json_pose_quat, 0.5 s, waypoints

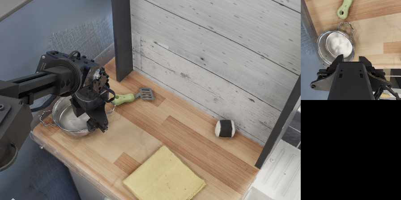R 253 137 63, 2 20 -98, -18 -96 -20, 33. Camera 30 -175 610, 47 36 -80, 61 -80 0
{"arm": {"position": [0.253, 0.137, 0.063], "rotation": [0.100, -0.991, 0.089, -0.001], "gripper": 0.033}}

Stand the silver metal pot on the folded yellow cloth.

{"arm": {"position": [0.255, 0.138, 0.027], "rotation": [0.102, -0.991, 0.085, -0.005], "gripper": 0.032}}
